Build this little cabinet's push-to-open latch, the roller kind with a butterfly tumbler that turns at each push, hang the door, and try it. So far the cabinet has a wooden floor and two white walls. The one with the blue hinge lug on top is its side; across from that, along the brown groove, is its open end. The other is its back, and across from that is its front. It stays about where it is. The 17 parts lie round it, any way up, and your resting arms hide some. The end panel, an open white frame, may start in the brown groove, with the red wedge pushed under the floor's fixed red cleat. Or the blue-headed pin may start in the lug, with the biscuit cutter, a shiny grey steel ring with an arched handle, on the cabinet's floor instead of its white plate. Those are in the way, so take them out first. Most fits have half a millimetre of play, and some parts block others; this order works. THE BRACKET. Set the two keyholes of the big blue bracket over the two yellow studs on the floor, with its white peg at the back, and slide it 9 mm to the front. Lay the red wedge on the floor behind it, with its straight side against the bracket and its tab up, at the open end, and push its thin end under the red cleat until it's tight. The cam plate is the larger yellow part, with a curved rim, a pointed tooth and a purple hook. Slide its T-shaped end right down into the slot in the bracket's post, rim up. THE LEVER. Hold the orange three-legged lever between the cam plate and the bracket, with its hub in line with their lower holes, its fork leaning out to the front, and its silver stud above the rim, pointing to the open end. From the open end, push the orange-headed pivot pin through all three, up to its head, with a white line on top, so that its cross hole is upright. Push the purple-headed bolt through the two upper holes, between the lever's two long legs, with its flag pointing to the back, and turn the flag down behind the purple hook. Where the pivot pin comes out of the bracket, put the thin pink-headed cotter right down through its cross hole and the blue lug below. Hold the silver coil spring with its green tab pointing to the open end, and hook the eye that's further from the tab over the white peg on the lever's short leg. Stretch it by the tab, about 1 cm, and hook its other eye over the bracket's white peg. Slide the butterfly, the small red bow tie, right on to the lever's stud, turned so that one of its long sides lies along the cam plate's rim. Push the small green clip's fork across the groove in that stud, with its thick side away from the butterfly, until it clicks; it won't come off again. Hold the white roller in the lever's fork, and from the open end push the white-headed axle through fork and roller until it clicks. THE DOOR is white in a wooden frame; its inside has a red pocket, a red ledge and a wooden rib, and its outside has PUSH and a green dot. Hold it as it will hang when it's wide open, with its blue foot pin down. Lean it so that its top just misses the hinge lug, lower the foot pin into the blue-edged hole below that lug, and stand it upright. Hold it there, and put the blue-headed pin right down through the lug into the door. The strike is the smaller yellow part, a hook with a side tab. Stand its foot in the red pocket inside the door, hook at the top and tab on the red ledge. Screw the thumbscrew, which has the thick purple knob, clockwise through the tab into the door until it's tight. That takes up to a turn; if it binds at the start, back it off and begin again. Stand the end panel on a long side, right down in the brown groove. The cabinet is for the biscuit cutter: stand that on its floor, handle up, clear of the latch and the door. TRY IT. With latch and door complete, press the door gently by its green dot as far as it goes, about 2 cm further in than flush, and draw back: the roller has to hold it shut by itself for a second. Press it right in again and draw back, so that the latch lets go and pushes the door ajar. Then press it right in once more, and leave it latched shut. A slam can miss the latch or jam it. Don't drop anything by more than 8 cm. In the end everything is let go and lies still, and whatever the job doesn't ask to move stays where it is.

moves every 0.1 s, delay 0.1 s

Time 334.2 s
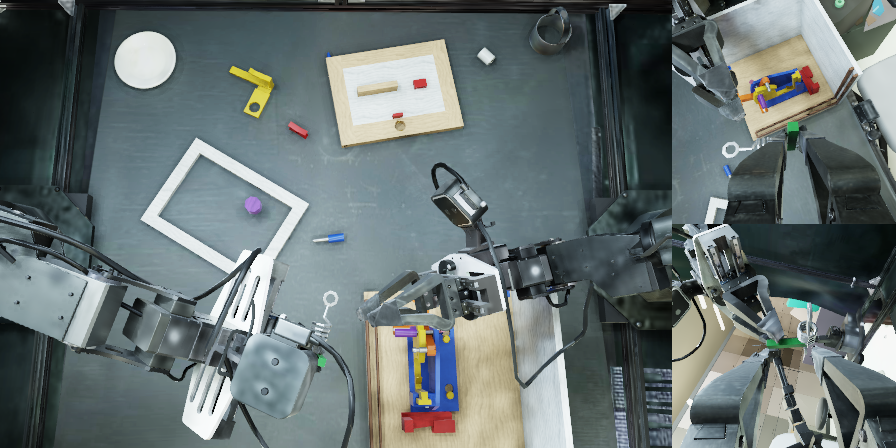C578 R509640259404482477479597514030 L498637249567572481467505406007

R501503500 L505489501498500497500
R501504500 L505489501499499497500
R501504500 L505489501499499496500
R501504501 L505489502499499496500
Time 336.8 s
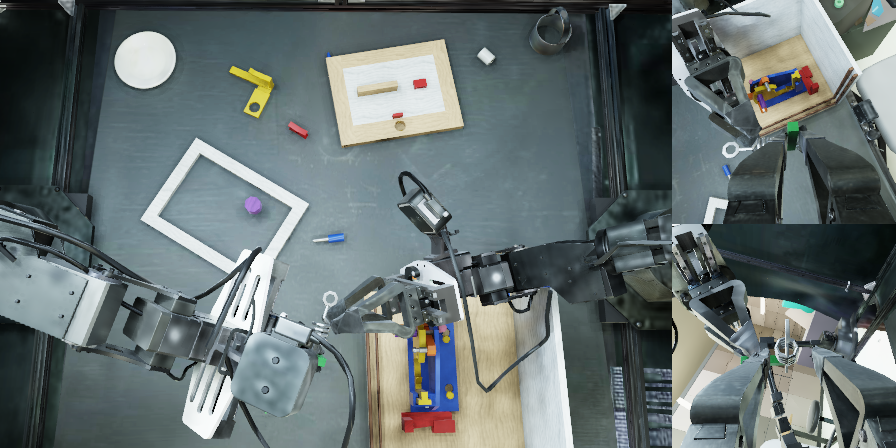C578 R500644257404483477478596517030 L498637249567572480467505406007

R499496500 L505489501499499496500
R499496500 L505489501499499497500
R499496500 L504490500499500497500
R499497500 L504489500499500497500
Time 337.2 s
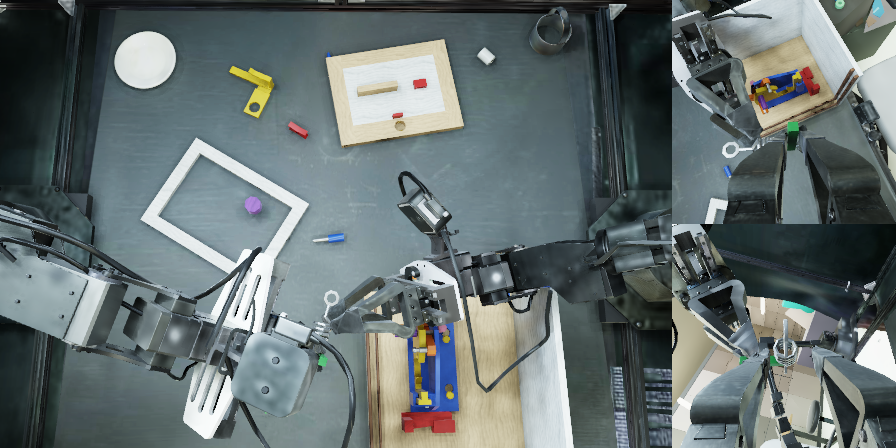C578 R500644257404483477478596518030 L498637249567572481467505406007

R499496500 L504489500499500497500
R499497500 L504489500499500497500
R499497500 L504489500498500497500
R499497500 L504489501498499497500
R499497500 L504489501499499497500
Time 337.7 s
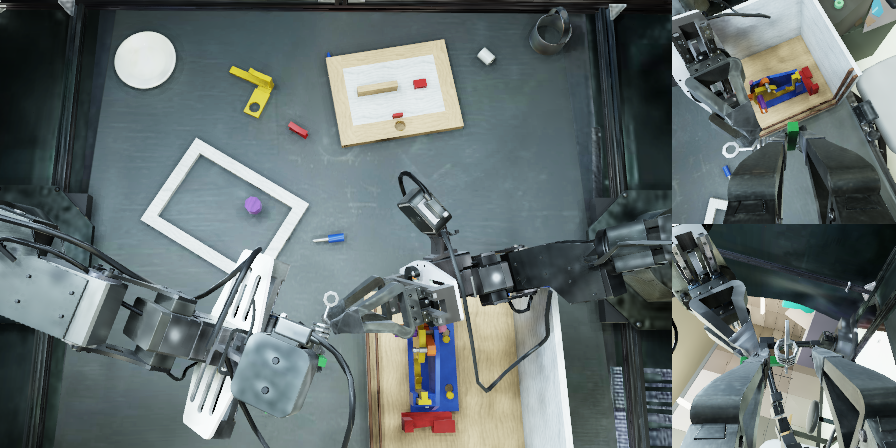C578 R500644257404483477478596518030 L498637249567572480467505406007

R499497500 L504489501499499497500
R499497500 L504488501499500497500
R499498500 L504489500499500497500
L504488500498500497500
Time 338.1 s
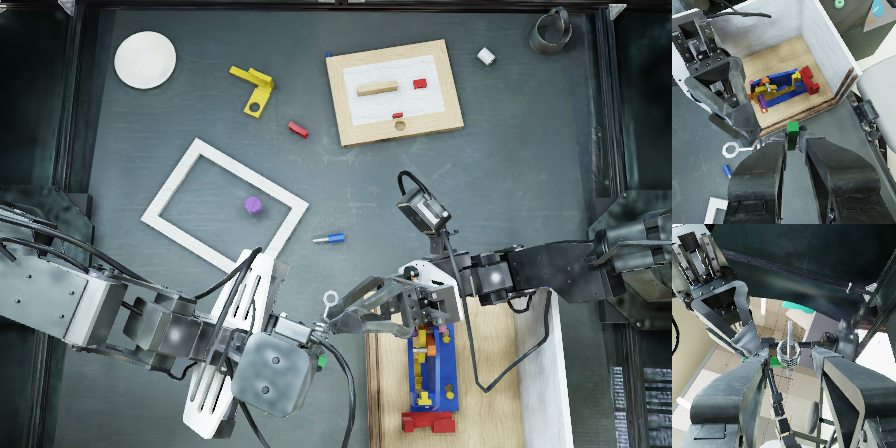C578 R500643257404482477478596518030 L498637249567572480467505406007

L504488501499499496500
L505489501499499497500
L505489501499499497500
L504488501499500497500
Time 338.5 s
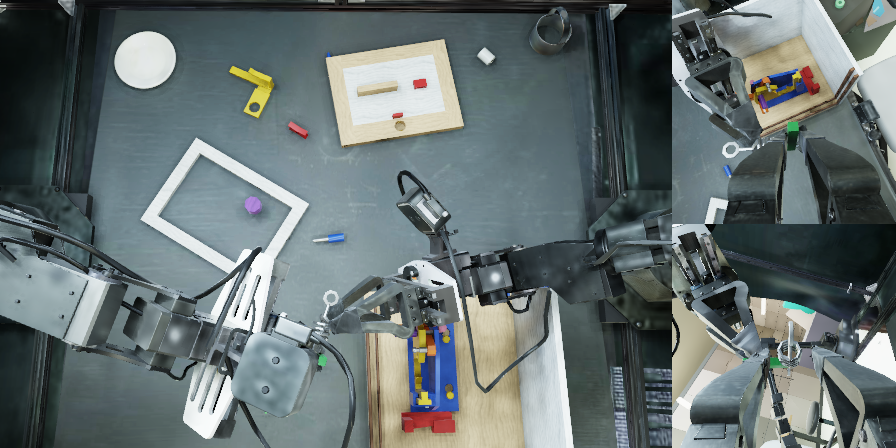C578 R500643257404482477477596518030 L498637249567572481467505406007

L505489500499500496500
L505489500498500497500
R498500499 L504489500498500497500
R495499499 L504489501499500497500
R492499499 L504489502499499497500
